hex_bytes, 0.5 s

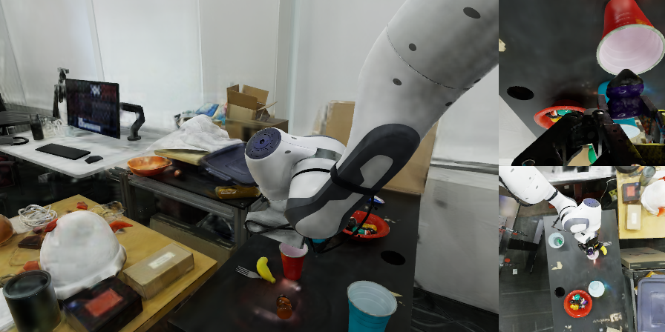R 137 418 665, 33 80 50, -83 0 55, 34. Camera 588, 0 35 94, 100 -1 0

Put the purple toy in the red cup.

81481182E8057D17F1FEC
